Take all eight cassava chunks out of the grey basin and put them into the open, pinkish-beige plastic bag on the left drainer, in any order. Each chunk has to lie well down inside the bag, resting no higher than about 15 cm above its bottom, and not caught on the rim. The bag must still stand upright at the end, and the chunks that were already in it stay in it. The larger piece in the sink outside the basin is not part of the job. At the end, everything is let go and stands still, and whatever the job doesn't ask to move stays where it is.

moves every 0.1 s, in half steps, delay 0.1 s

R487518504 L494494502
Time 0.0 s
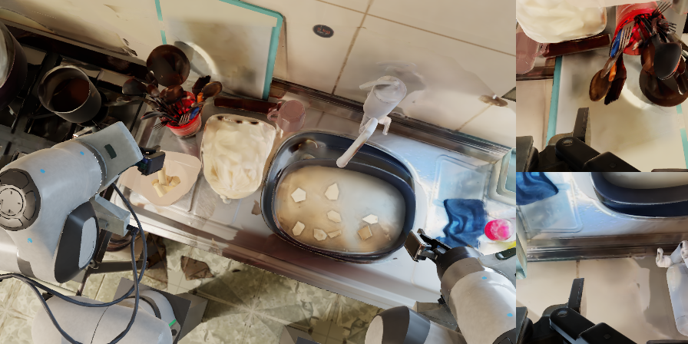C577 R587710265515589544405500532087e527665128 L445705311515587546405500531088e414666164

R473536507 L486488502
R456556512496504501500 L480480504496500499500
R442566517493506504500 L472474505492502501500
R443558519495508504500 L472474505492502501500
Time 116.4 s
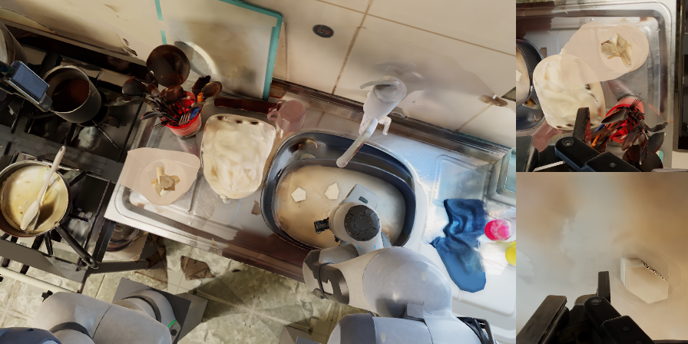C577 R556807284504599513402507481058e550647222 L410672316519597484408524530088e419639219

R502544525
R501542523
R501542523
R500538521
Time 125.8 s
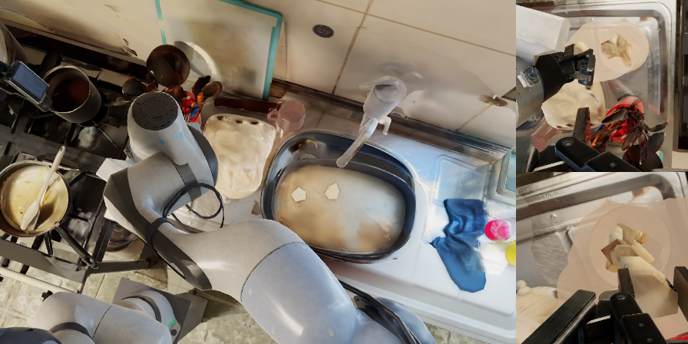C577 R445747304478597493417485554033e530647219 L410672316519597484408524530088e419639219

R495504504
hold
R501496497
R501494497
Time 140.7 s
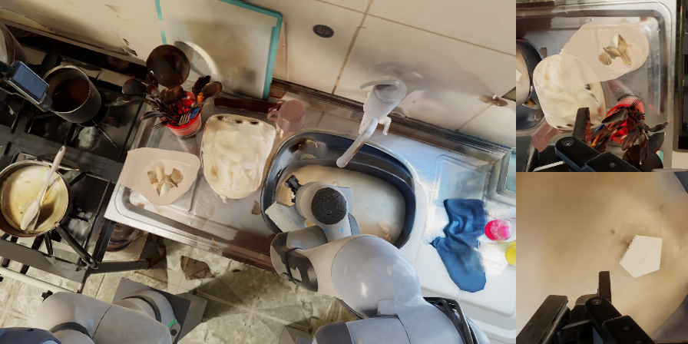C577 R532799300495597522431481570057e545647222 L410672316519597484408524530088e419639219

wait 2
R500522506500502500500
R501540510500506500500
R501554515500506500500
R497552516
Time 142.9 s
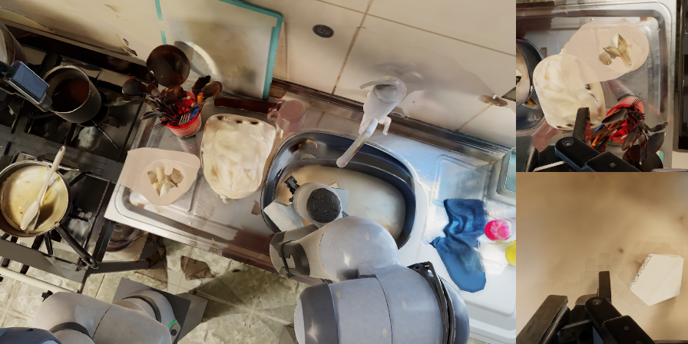C577 R532812302496597522433481572057e541655235 L410672316519597484408524530088e419639219

R500512506
R499504504
hold
R499492498
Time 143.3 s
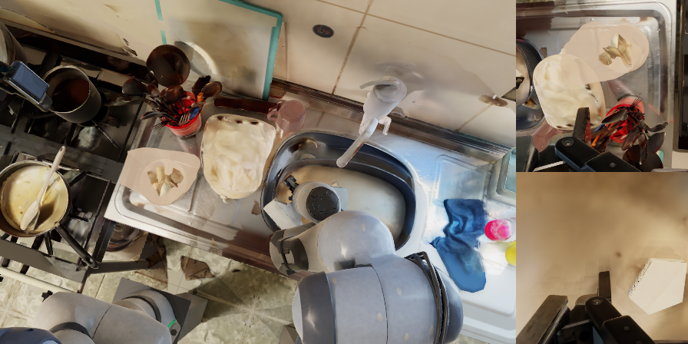C577 R532814304496597522433481572057e541657237 L410672316519597484408524530088e419639219

R501492496
R501492496
R501492496
R501492496
R501492496
R501492496
R501494496
R502496493
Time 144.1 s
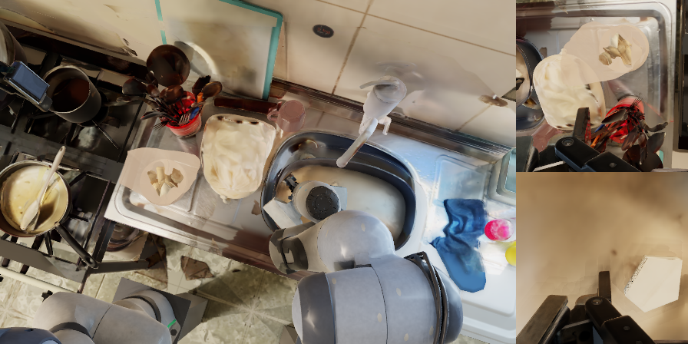C577 R532814304496597523434480572057e541657237 L410672316519597484408524530088e419639219

R501498491
R501500491
R502500493
R501500496
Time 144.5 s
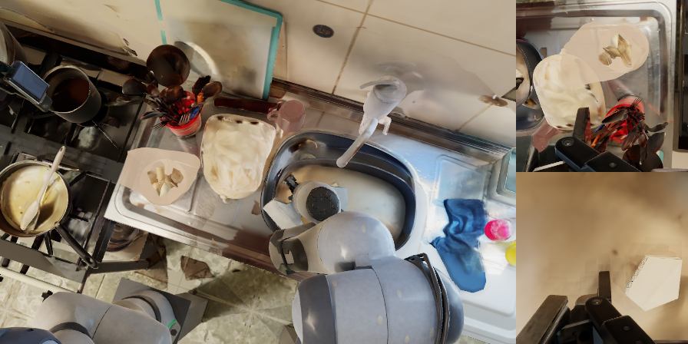C577 R532813303496597523434480572057e541657237 L410672316519597484408524530088e419639219

hold
hold
hold
R501500502500500500460
R501500502500500500460
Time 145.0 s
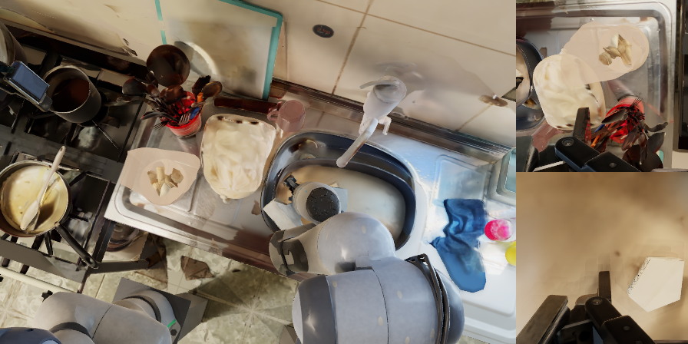C577 R532813303496597523434480572056e541657236 L410672316519597484408524530088e419639219

R500500500500500500460
R500500500500500500460
R500500500500500500465
R500500500500500500465
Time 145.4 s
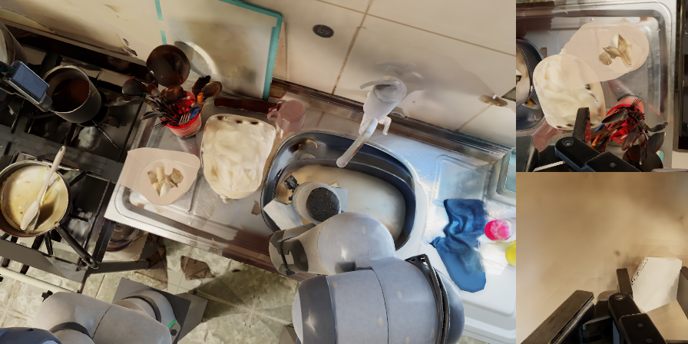C577 R532813303496597523434480572034e541656236 L410672316519597484408524530088e419639219

R500500500500500500465
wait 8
R501482496
R501462491
R501430483
R501404477
R482380464501488502490
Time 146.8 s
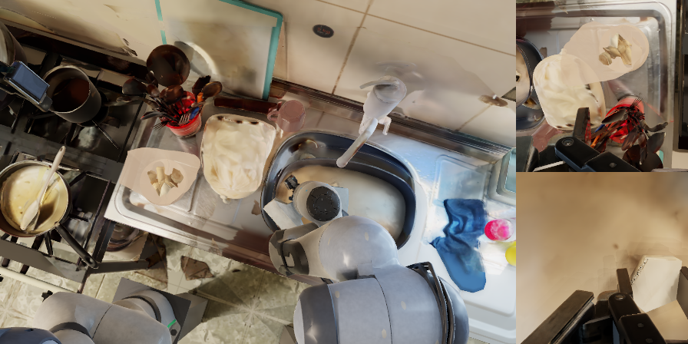C577 R532807302496597522434481573034e542652229 L410672316519597484408524530088e419639219

R468366454501478502490
R445366446501466502490
R431370443503456501490
R412378457504450501490
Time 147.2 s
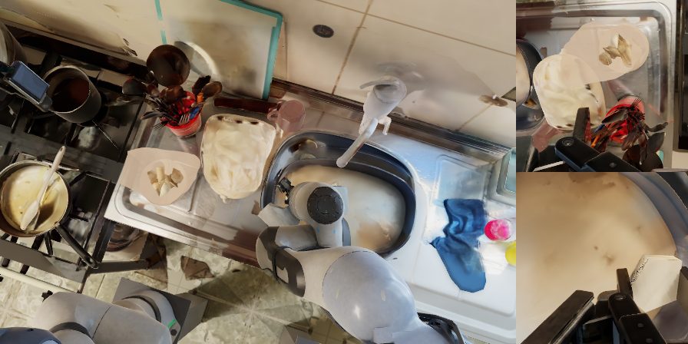C577 R523789296490598520425480563034e541643209 L410672316519597484408524530088e419639219

R401382473504448501490
R396386496505448503490
R390388513506448504490
R383388530504448507490
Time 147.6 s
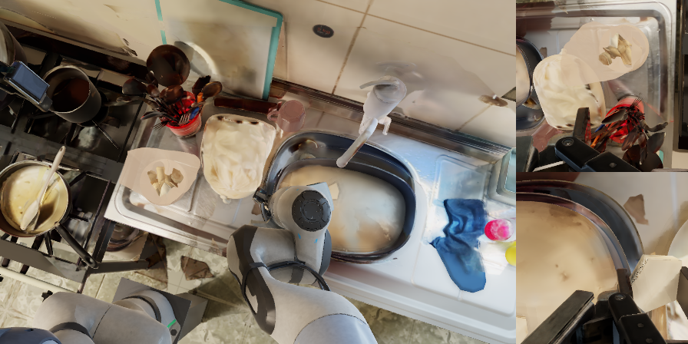C577 R508772290484597517410479538034e535639190 L410672316519597484408524530088e419639219

R381388541504450507490
R377394548502450508490
R374402554502450508490
R385426554502454506490
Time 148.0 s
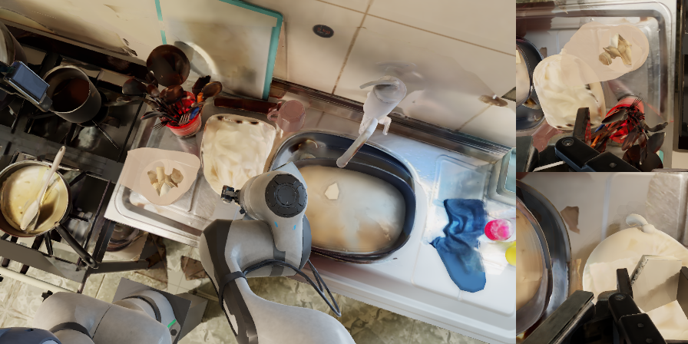C577 R490757292477596513404475512034e534639184 L410672316519597484408524530088e419639219

R394448556501460504490
R401470557499464503490
R426488556499474503490
R423498561497476503490
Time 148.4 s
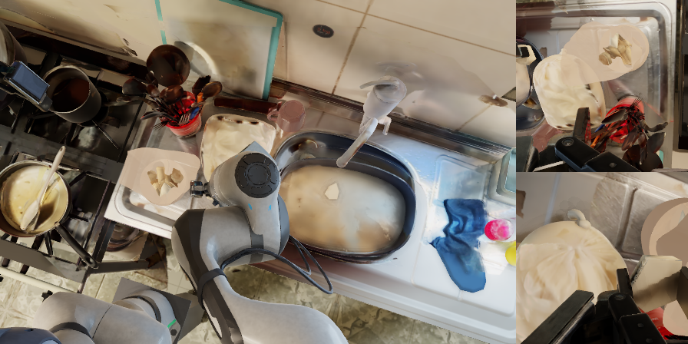C577 R475748295473596509404473493034e534639188 L410672316519597484408524530088e419639219

R419500562499476503490
R407498564499474503490
R422498559499480503490
R419508560498486501490
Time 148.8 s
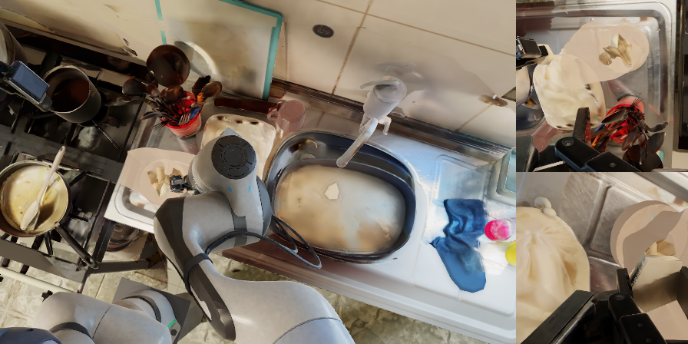C577 R464747298471595506406472482034e534640197 L410672316519597484408524530088e419639219

R417518563498492501490
R407526564
R422524559
R430544556
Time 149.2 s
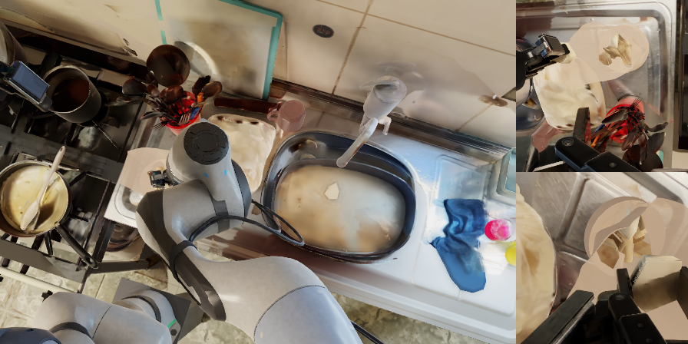C577 R454749301471596503407473477034e533642206 L410672316519597484408524530088e419639219

R439562558501506502490
R440580555503506501490
R449566550503506503490
R453572549501506504490
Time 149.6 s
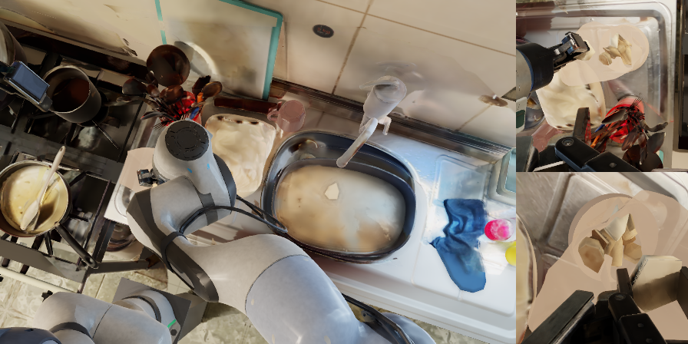C577 R448758303472596502407473476034e531646216 L410672316519597484408524530088e419639219

R459578549503508503490
R460588551503508503490
R465574547503508503490
R464572545503506503490
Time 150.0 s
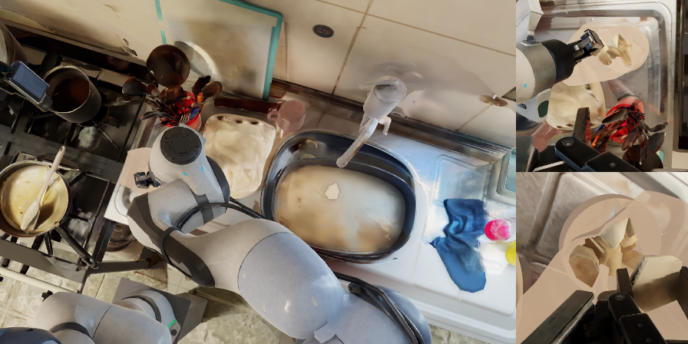C577 R444769304471596502407472477034e529650223 L410672316519597484408524530088e419639219

R466566545503506503490
R466560545503508503490
R468556544503508503490
R470550543503508501490
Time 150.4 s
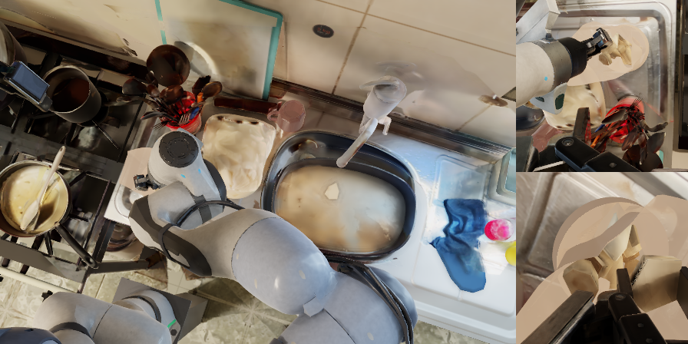C577 R441777304471596502407472477034e527654229 L410672316519597484408524530088e419639219

R474542542504506501490
R476536542505506503490
R478530541505506503490
R481530538505508503490
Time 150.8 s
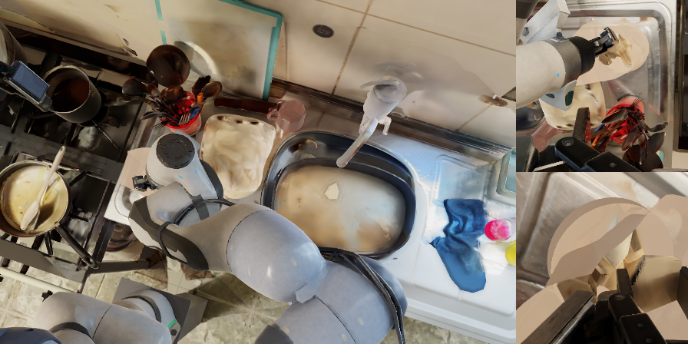C577 R440781305471596502407472476034e525656232 L410672316519597484408524530088e419639219

R481530538503508503490
R481530538503506503490
R481526538503506503490
R481524540505506503490
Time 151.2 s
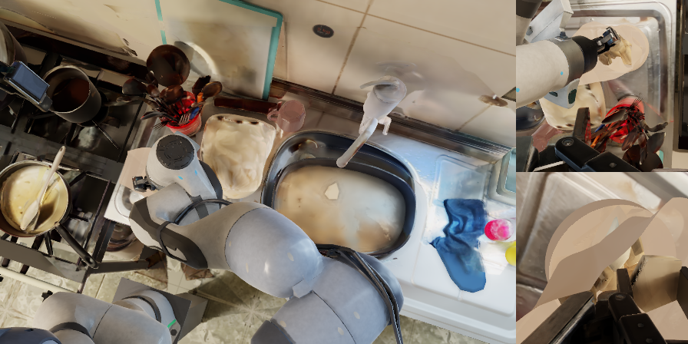C577 R439783305471596501407472477034e525657233 L410672316519597484408524530088e419639219

R483520539505506503514
R485518537505506503511
R485516537505506503511
R486514536504506501506
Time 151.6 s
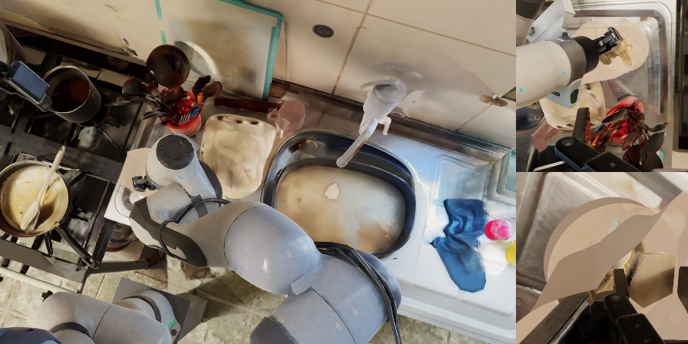C577 R439784306471596502407472477046e524658234 L410672316519597484408524530088e419639219

R486514534504506501500
R486516528503506501500
R490514520
R494510513
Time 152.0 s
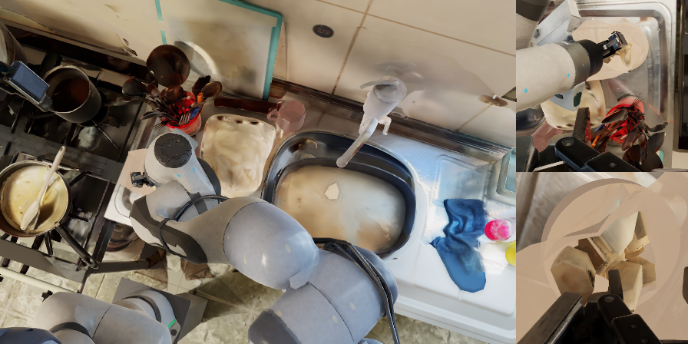C577 R437786309471596504406472479045e524660236 L410672316519597484408524530088e419639219

R500502506
R503496501
R503492497
R503492497
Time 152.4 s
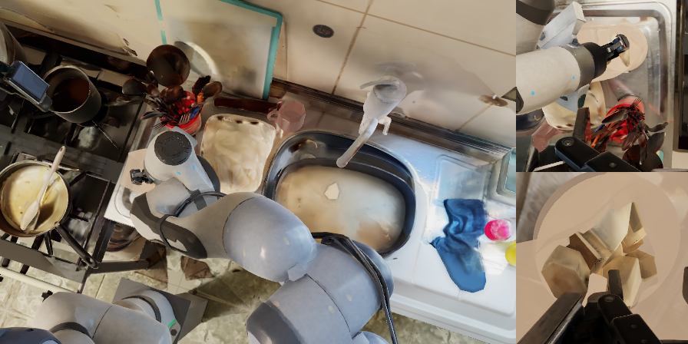C577 R436787310470595504406472479045e524661238 L410672316519597484408524530088e419639219

R504494494
R504494494
R504494494
R504494494
R504494494
R504496494
R504498492
